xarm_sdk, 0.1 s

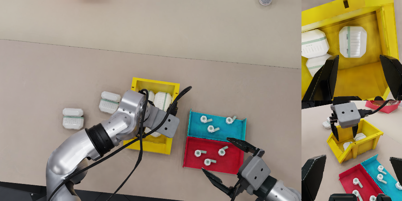R 257 -112 168, 49 80 -33, 86 -52 2, 82. L 325 54 63, 0 -20 -98, -97 25 -5, 53. Camera 107 15 1005, 29 4 -96, 15 -99 0
right.set_servo_cartesian([256.7, -111.7, 168.0, 176.9, -70.5, 61.8])
right.set_gripper_position(850)
left.set_servo_cartesian([325.2, 53.5, 62.5, -177.1, -11.1, -105.3])
left.set_gripper_position(554)

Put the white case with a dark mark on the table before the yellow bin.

right.set_servo_cartesian([256.6, -111.7, 168.1, 176.9, -70.6, 61.8])
left.set_servo_cartesian([330.5, 54.6, 59.6, -179.8, -11.9, -104.8])
left.set_gripper_position(558)
